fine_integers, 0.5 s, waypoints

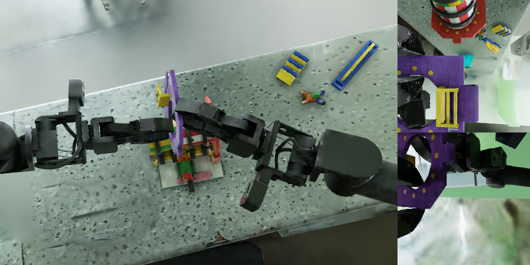R 407 -23 370, 49 86 16, -1 -18 98, 32. L 412 12 266, 0 -98 -18, 0 -18 98, 31. Camera 148 -13 1018, 31 -5 -95, -17 -99 0
40738,-2348,36967,5502,17611,21181,3208,41160,1156,26582,17502,-31,40,3061

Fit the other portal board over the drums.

40804,-2381,36896,5458,17664,21135,24,41084,1120,26599,17521,-48,40,4624
